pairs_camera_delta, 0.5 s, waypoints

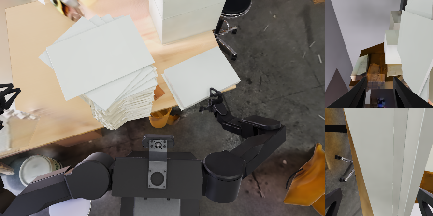R 289 -78 1296, -22 -72 65, -10 -65 -75, 95. L -486 -61 709, 85 -51 16, 0 30 95, 34. Camera 1223, 0 -30 -95

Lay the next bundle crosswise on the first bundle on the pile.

R: position x=+10 y=+26 z=+15 rotation rx=+0.1 ry=+0.2 rz=+0.2 grip=+1 | L: position x=+0 y=+0 z=+0 rotation rx=+0.0 ry=+0.0 rz=+0.0 grip=+1
